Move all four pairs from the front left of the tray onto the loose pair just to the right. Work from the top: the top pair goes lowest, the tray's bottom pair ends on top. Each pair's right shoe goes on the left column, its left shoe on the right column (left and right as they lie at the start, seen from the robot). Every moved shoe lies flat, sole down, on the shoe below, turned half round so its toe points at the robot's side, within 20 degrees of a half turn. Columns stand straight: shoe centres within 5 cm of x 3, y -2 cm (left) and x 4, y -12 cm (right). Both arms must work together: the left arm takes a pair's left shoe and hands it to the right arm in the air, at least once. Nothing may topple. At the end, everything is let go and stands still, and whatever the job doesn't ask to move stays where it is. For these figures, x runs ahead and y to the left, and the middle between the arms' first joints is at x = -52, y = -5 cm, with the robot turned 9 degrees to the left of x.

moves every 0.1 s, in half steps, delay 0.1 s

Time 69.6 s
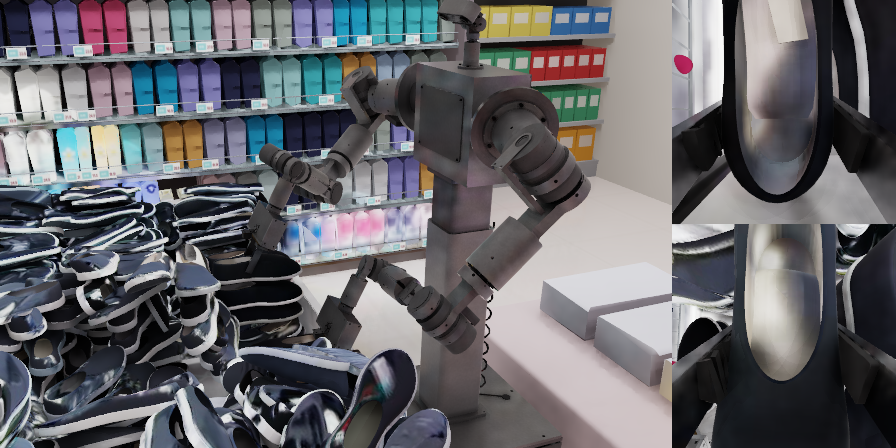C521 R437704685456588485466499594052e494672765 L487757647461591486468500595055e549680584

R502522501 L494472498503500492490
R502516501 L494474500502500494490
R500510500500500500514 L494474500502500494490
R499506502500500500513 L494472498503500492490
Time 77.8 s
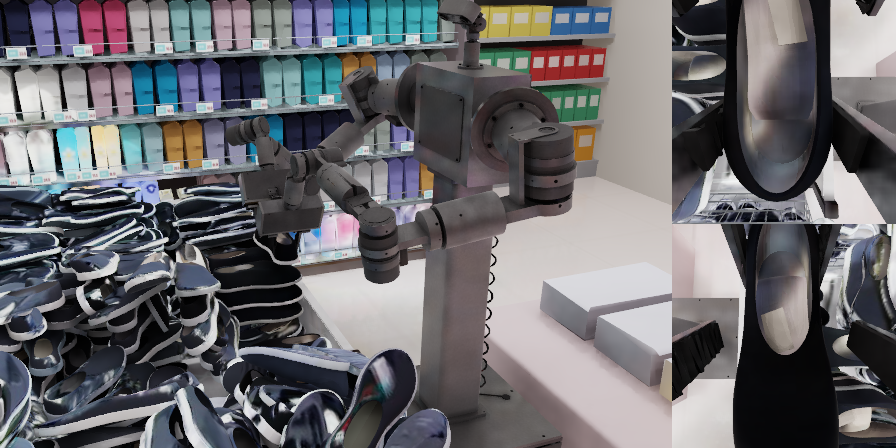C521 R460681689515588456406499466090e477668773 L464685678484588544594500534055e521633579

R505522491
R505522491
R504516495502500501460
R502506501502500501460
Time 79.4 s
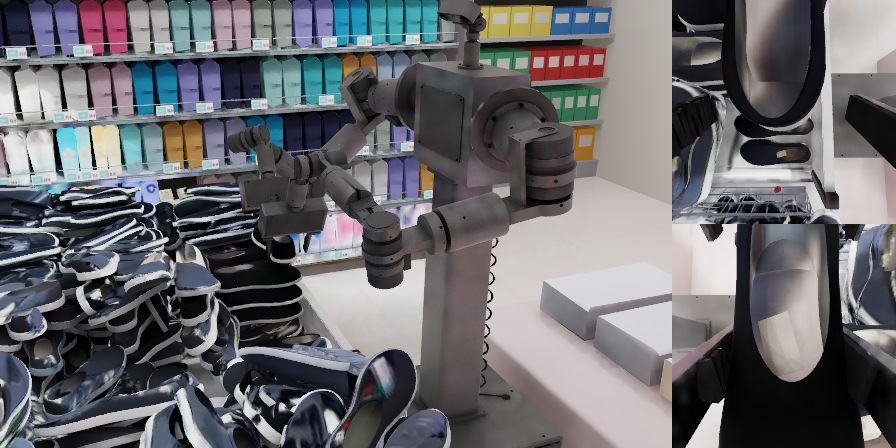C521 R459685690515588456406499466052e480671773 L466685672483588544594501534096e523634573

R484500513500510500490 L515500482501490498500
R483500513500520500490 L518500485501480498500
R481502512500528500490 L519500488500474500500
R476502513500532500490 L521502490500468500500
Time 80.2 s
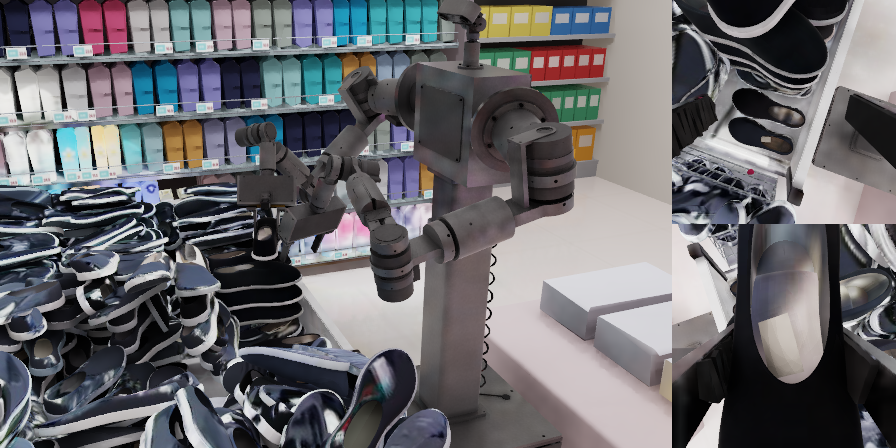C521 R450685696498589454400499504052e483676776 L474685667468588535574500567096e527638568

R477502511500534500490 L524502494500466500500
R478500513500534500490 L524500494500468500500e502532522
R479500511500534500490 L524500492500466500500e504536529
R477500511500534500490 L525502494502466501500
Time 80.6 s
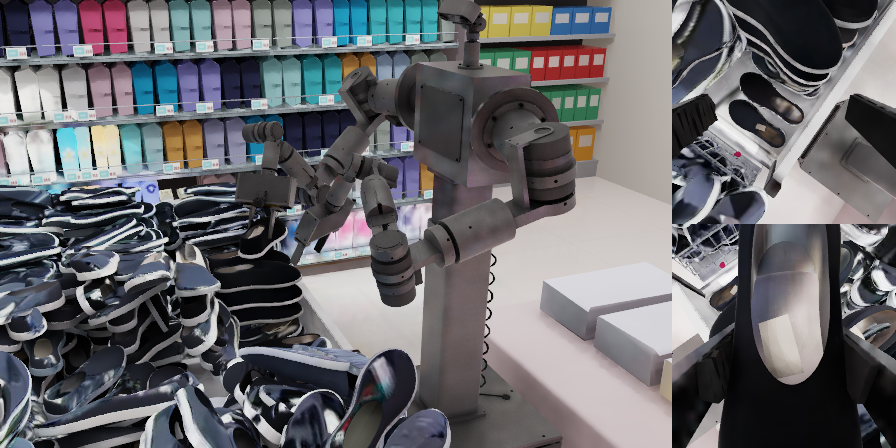C521 R444685700483589457406499534052e486678776 L480685664459588523550500587096e527644572

R479500511500534500490 L525500496502466501500
R479500511500534500490 L524500494500466500500
R479500511500534500490 L524500494500466500500
R479500511500532500490 L523500496500468500500e502534546
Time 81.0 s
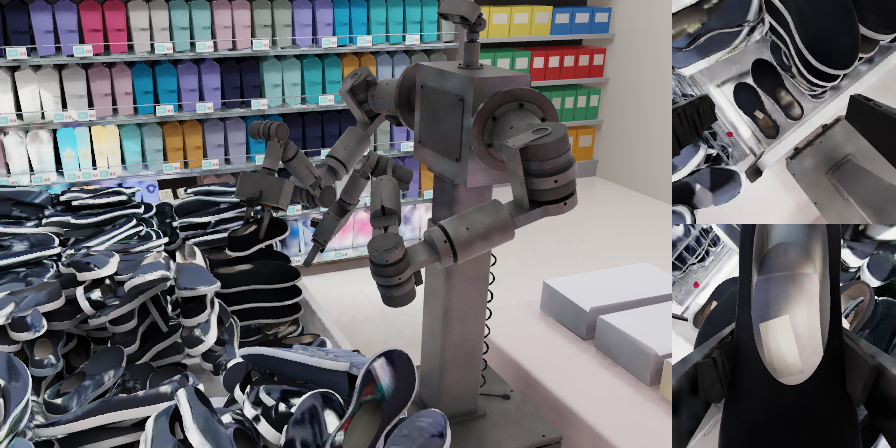C521 R439685702474589462417499556052e488678775 L485685663454588513528500596096e526647578

R489500507500518500490 L513500499500482500500e507534534
R490498505500516500490 L515500501503484499500
R485498507500522500490 L517496494500476500500
R487496506500520500490 L516496497500478500500
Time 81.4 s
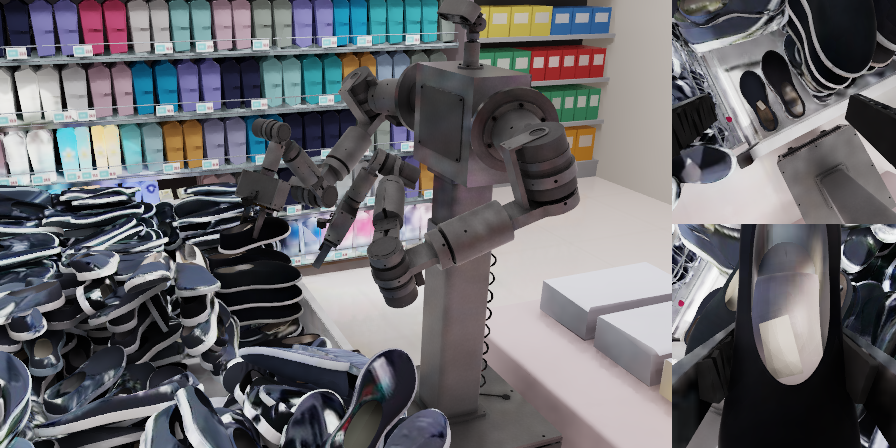C521 R436685704467589468429499570052e490677774 L488685661453588504510500600096e527652586

R485492507500526500490 L516492497500474500500e505524544
R481486510498534499490 L519488494500468500500e507526556
R481484510498534499490 L522488498502466501500
R482486508500534500490 L521486495500466500500
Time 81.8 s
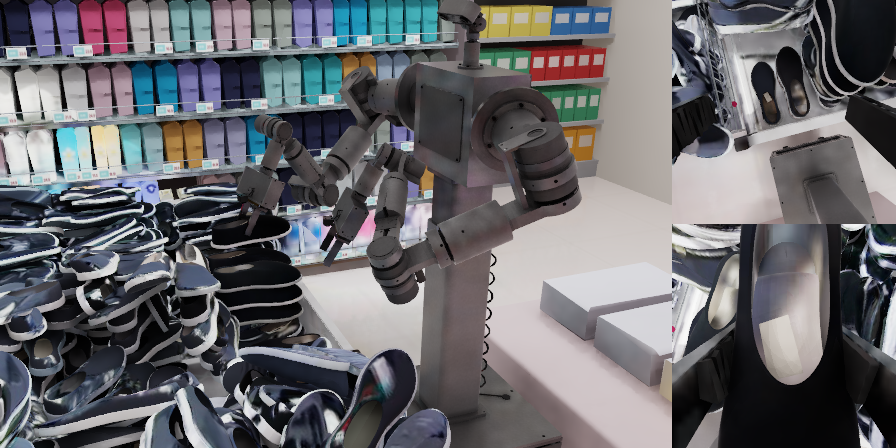C521 R432683707461589476447500585052e490675771 L492683660453588493487501599096e527656596

R482486508500528500490 L520486497500472500500
R482484508500524500490 L518486496502476501500
R490490505500514500490 L511492498502486501500e509516527
Le508512514
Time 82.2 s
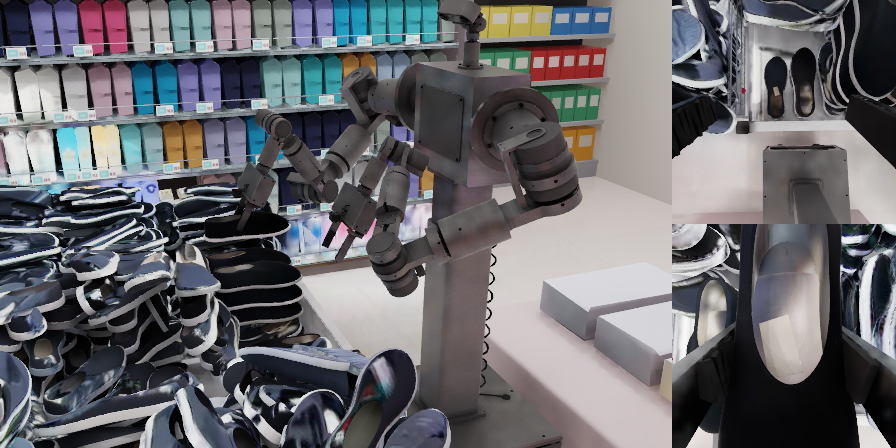C521 R428680709457589484465500594052e490672767 L496680659455588484467500594096e527657604

hold
hold
hold
L497510503e500502500
L488534515501498498500e506510500
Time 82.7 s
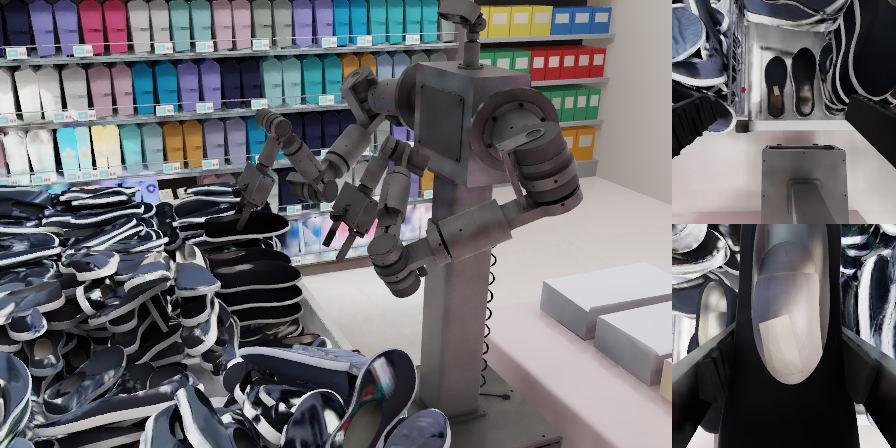C521 R428680709457589484465500594052e490671767 L496681659455588484466500594096e529659606

L479566528502496494500e512520502
L472596535502496494500e517528500
L467618533e522534499
L464634529e526538499
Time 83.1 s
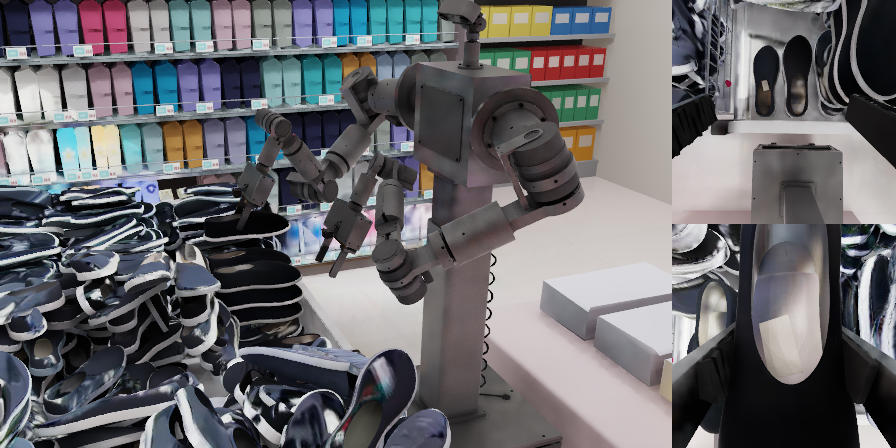C521 R428680709457589484465500594052e490671767 L491697666458589485464499593096e531663606

L465642521e528538500
L469640510e528536500
L475630499497502503500e529534498
L481612495496504505500e524530498
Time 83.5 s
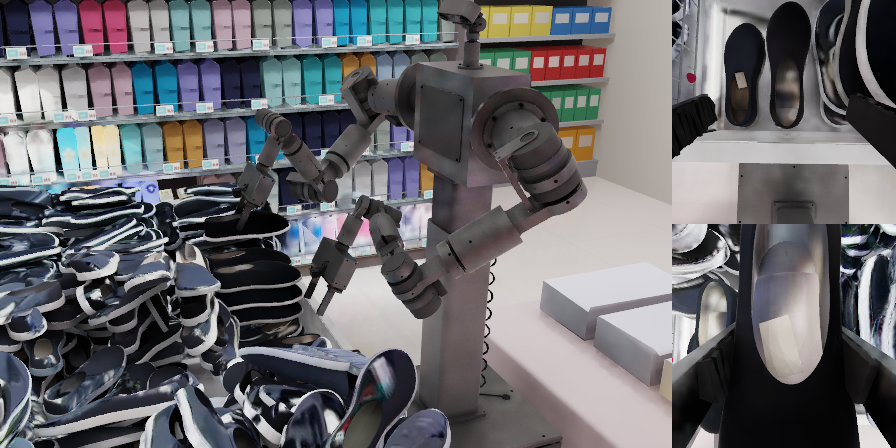C521 R428680709457589484465500594052e490671767 L483728671457589485464499593096e537670606

L488584493497504503500e519522501
L496548494e511512500
L500518496e504504500
hold
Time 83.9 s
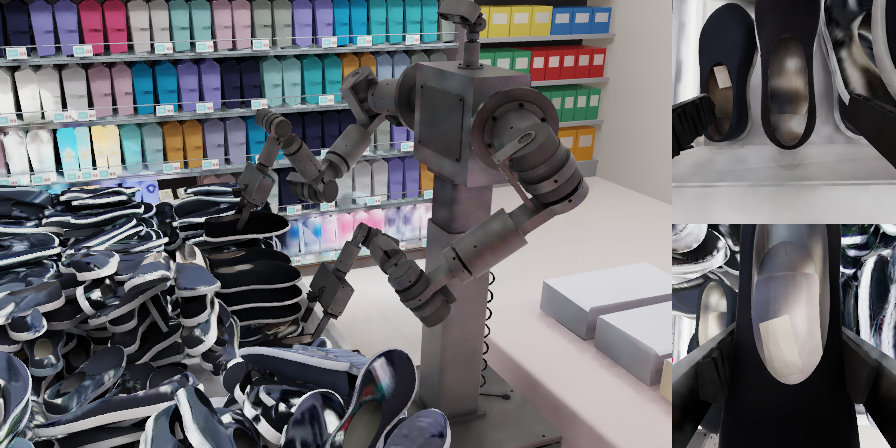C521 R428680709457589484465500594052e490671767 L480743670455588484466500594096e541675606

hold
hold
hold
R500508500 L497510501498502499492
R500514500 L494522504498502499492
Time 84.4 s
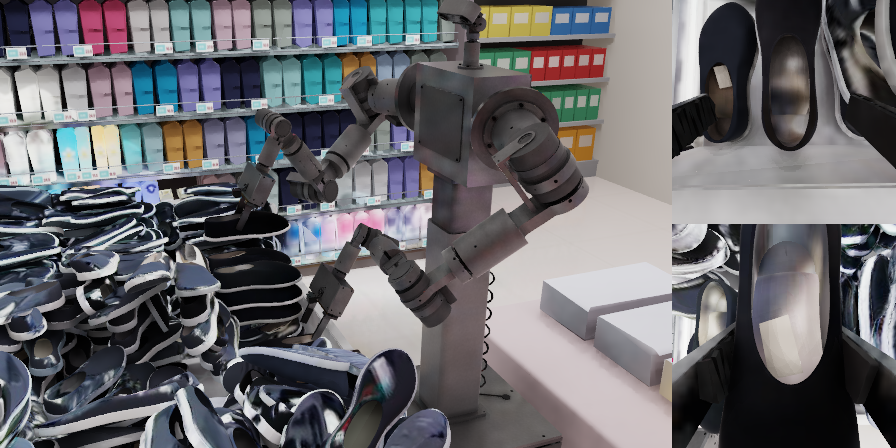C521 R428681709457589484465500594052e490672767 L480744670455588484467500594091e541675606

R500518500 L493524506
R500518500 L494524504
R501516503 L496526500
R501516503 L498526499
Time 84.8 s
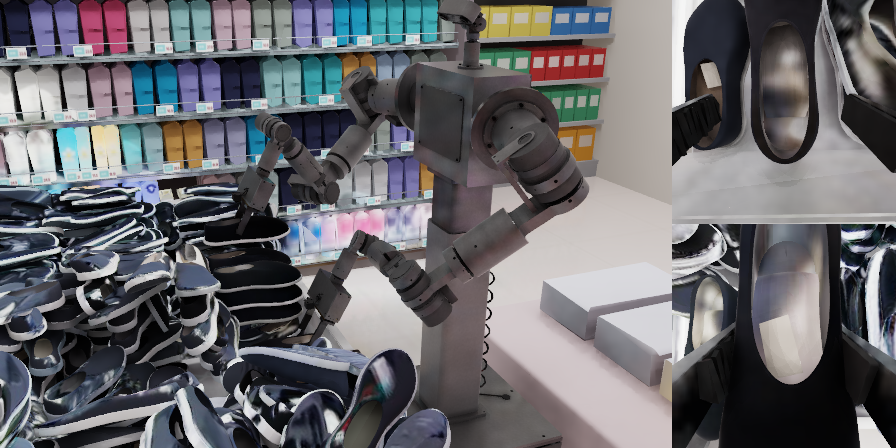C521 R428684709457589484465500594052e491673768 L479749671455588484467500594090e542675608

R500518500 L498524499
R500518500 L498526499
R500516500e493510514 L496526499
R500516500e493510514 L496526499
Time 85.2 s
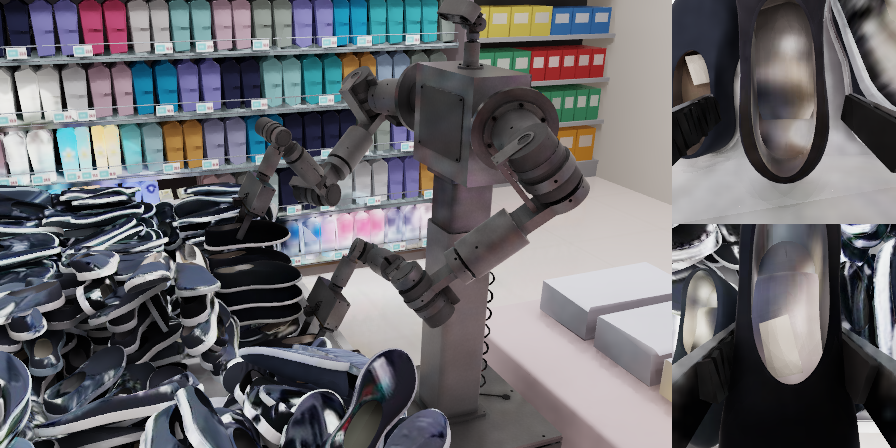C521 R428687709457589484465500594052e492675770 L478755670455588484467501595090e543677609

R497516503 L500516500500500500460
R499518502 L503506499500500500460
R502518501 L500502500500500500460
R502518501 L500500500500500500460
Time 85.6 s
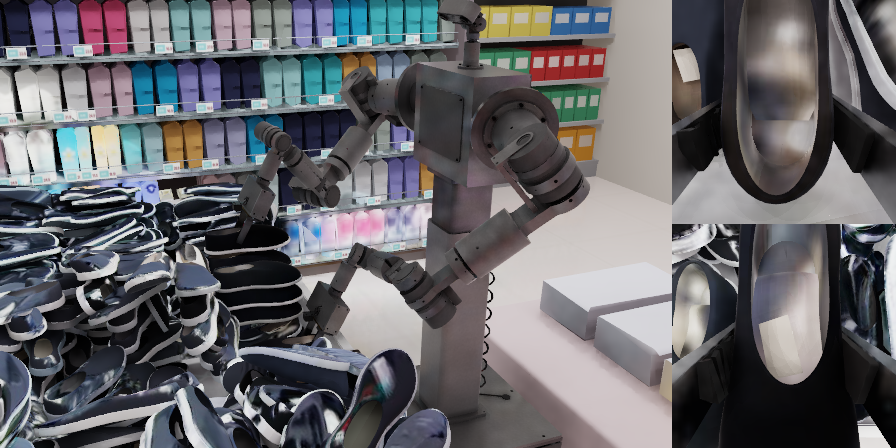C521 R428691709457589484465500594052e492677772 L478757670455588484467501595058e544677610

R500516500 L500500500500500500460
R500516500 L500500500500500500460
R499510502500500500514 L500490494501500496460
R499506502500500500513 L502480488502500494490
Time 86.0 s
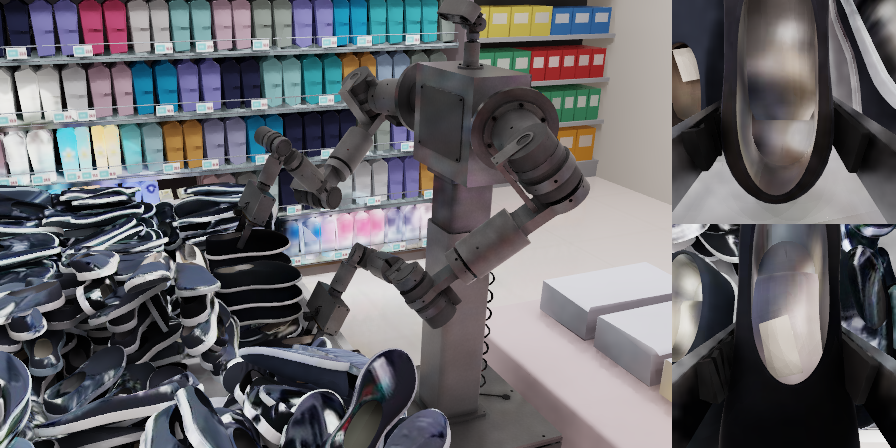C521 R428694709457589484465500594055e493679773 L478757670456588484468501595056e543677609

R500500500500500500506 L500476487502500494490
R502496501 L500476487503500492490
R500486500 L499476487504500495490
R500478500 L499476487504500495490
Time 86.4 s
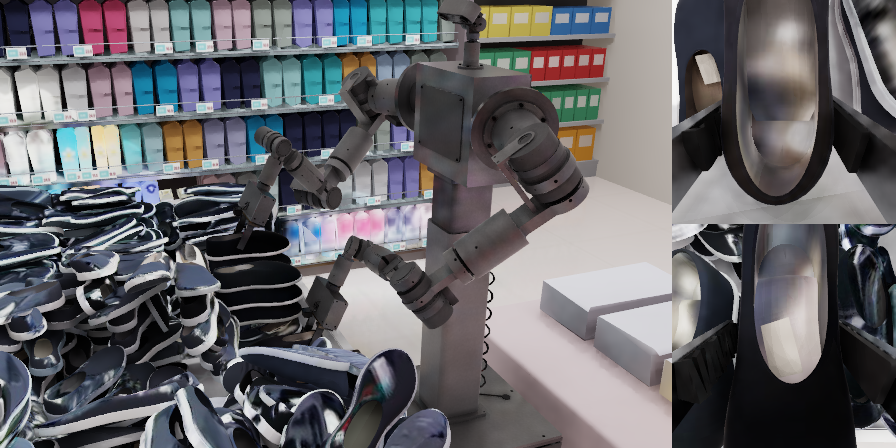C521 R428693709457589484465500594066e492678773 L478752667460591486468500595056e541675605

R500476500 L499478485503500492490
R498476499 L499478487502500494490
R498474499 L500476487502500494490
R500474500 L500476487503500492490
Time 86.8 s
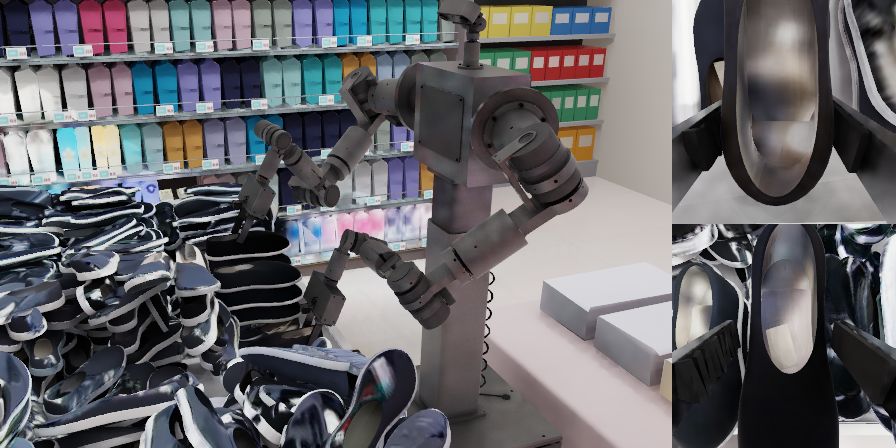C521 R428689709457589484465500594066e491676771 L479747664465593488467500595055e540673601

R500476500499500502525e484488498 L499476487503500492490
R500476500499500502525e482488498 L499476487502500494490
R497474501502500501505 L499476487502500494490
R498474499 L501478485503500492490
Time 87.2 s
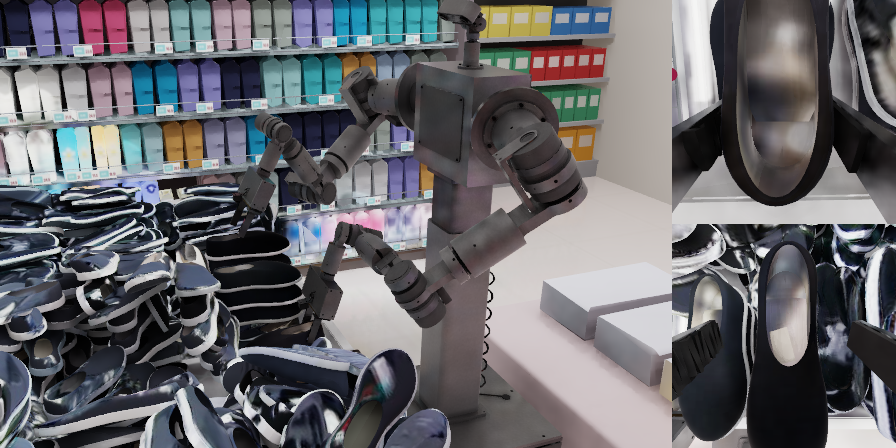C521 R428683709456589484465499594091e488673770 L479742662470595490467500595055e538671598

R499474497 L502476488502500494490
R500476500 L503476491501500496490
R500476500 L510478497501500496490
R500474500 L515480501
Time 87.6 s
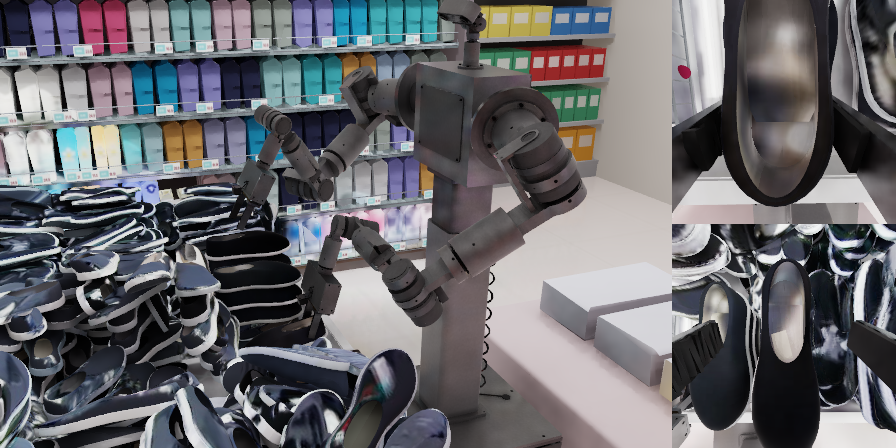C521 R428678709456589485465499594091e486670768 L480737659474596491467500595055e537669595

R500474500 L518482504
R499476497 L519484507
R498476499 L519484507
R500474500 L521486508
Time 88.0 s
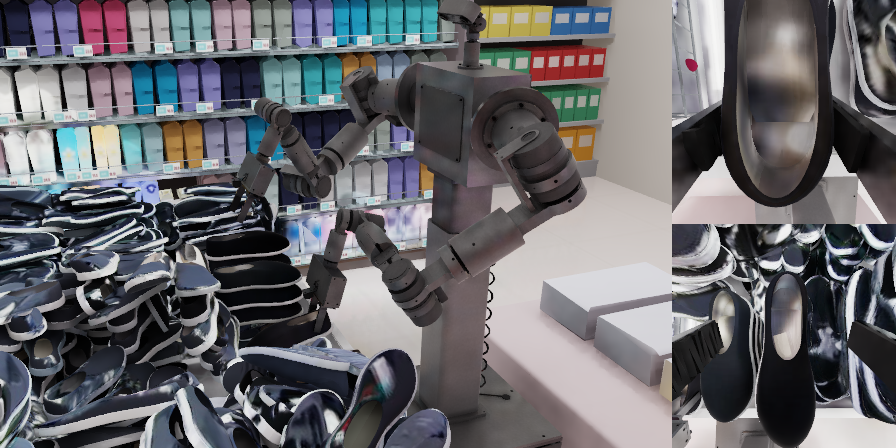C521 R428672709456589485465499594091e484666766 L485733660475596491467500595055e536669595

R500474500 L518484509
R500476500 L516482508
R500476500 L512478507
R498474499 L509476505
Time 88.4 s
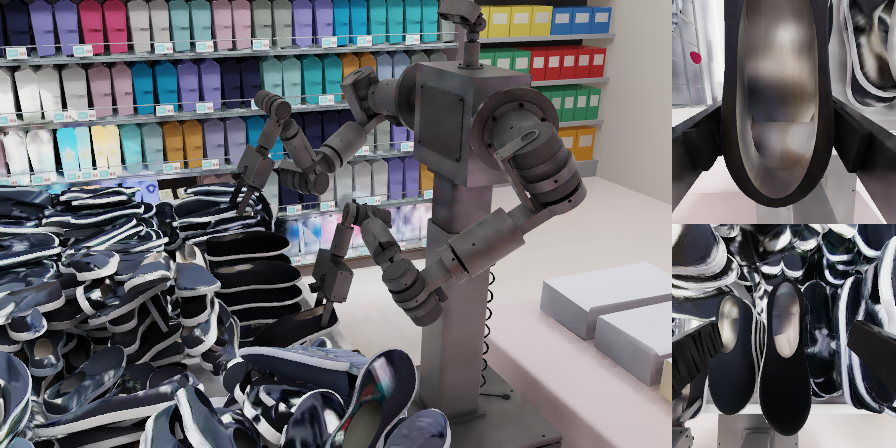C521 R428667709456589485465499594091e483663764 L488730662475596491467500595055e537669595

R498486499 L504486501
hold
hold
hold
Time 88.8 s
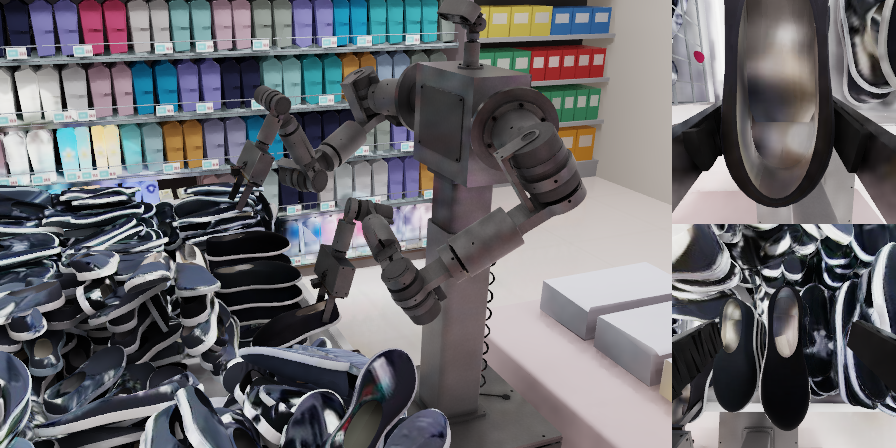C521 R427664709456589485465499594091e482661763 L489727662475596491467500595055e535667596

L497474508500498504490e488486504
L495410524501498509490e460446511
L497346531499498515490e433400520
L506312524495500519490e425368524
L516316508492502523490e436356523
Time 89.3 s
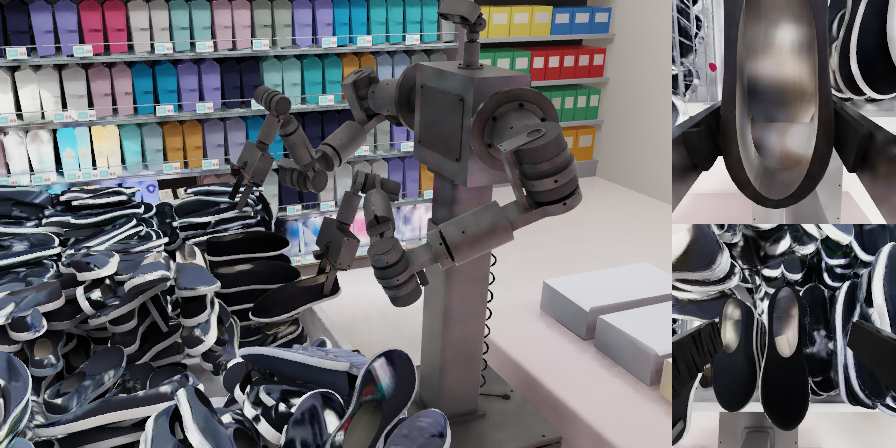C521 R428664709456589485465499594091e482661763 L490703666468594489465499594055e527654598

L517350494489500524490e454372520
L512408490490500516490e476418514
L503466497495502507490e492468505
L500494500
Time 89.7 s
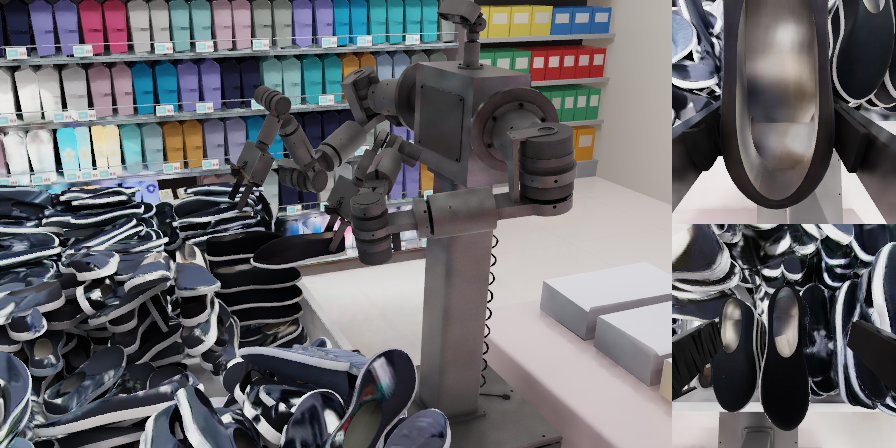C521 R428664709456589485465499594091e482661763 L493677666455588483466501594055e517631602

L500500500
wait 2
R511500493500490500500 L490500505500508500490
R522500487500480500500 L480500508500518500490
R524500487500472500500 L476500506500528500490
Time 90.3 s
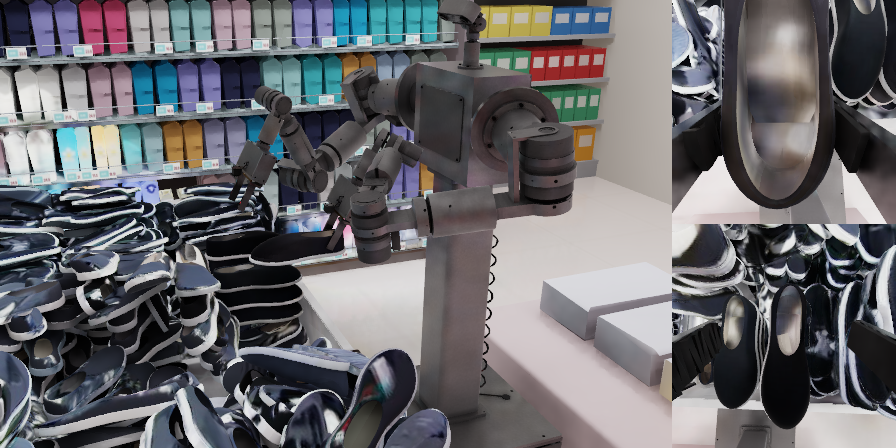C521 R429664708457589482460499592091e482662764 L492677667454588486471500596055e517630601

R524500487500468500500 L476500508500534500490
R522500487498468499500 L476500506499534502490e507514464
R522500487498466499500 L476500506499534502490e509518465
R521500489500466500500 L478502509500534500490
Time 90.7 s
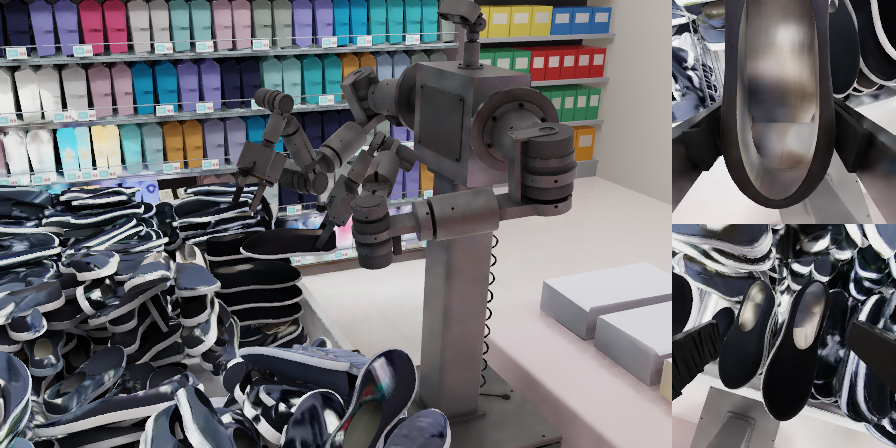C521 R435664704463588471438500578091e482664765 L486676669452587498497501600055e518630593

R521500489500466500500 L476500506500534500490
R524502487500466500500 L476500506499534502490
R524502487500466500500e506506502 L476500506501532503490e511514466
R521500489499466502500e504504500 L476500506500532500490e512518468
